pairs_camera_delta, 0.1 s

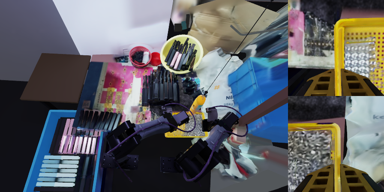R 368 158 943, -1 -5 100, 100 -2 1, 4. L 126 166 947, 0 12 99, 100 0 0, 4. Camera 1003, 0 -47 -88

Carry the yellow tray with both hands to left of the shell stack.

R: position x=-26 y=+42 z=-11 rotation rx=-1.6 ry=-1.1 rz=+0.5 grip=-4 | L: position x=-25 y=+39 z=-15 rotation rx=-1.7 ry=-1.1 rz=+0.0 grip=-4
